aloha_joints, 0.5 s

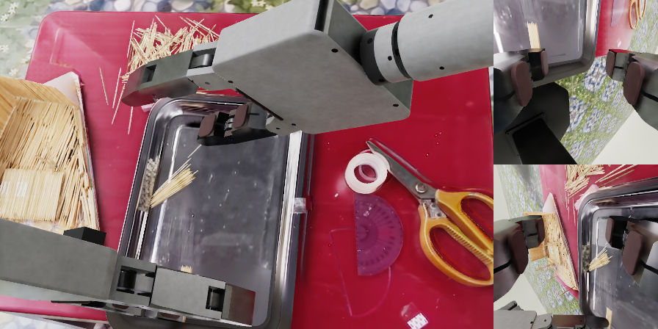R joints 153 -88 46 54 78 -70 -141, 648 15 59, 11 76 -64, -11 -63 -77, 101. L joints -115 -94 133 -110 -43 96 -62, 420 -46 50, -5 -65 -76, -5 -76 65, 102. Camera 375 -136 611, 35 9 -93, 7 -99 -7
[-2.007, -1.649, 2.330, -1.925, -0.754, 1.681, -1.085, 1.00, 2.676, -1.540, 0.807, 0.935, 1.359, -1.218, -2.465, 1.00]

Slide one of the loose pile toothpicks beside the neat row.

[-2.007, -1.649, 2.330, -1.925, -0.754, 1.681, -1.085, 1.00, 2.678, -1.558, 0.842, 0.907, 1.339, -1.235, -2.490, 1.00]
